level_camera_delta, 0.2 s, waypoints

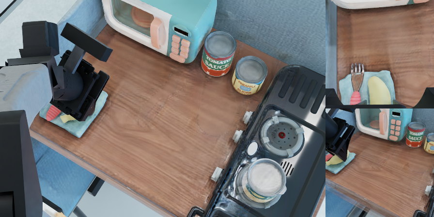R -166 792 358, 30 88 38, 81 -2 -59, 46. Camera 823, 0 91 41, 100 0 0

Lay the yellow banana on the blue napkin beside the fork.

R500499501501500501497
